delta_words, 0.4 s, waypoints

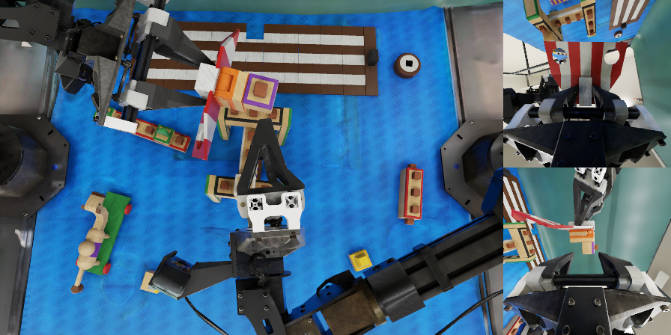R 13 360 103, -8 -7 99, 3 -100 -6, 57. L -55 368 174, 86 50 -12, 24 -19 95, 28. Camera 678, 0 98 20, 100 0 0

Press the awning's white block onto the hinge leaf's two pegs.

R right 6 up 8 near 2 cw 1 close 11 L right 5 up 20 away 25 tipaway 18 cw 6 tipright 2 close 28
